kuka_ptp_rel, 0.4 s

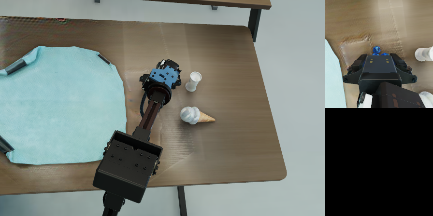R joints -23 26 -5 13 45 -24, 428 -154 22, 41 -4 -91, -10 -100 0, 46. Camera -4 -2 743, 44 -19 -88, -7 -98 18

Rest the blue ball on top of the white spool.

PTP_REL {A1 -1.78, A2 -2.37, A3 -7.54, A4 -1.09, A5 9.78, A6 0.77}
GRIP(24.0)
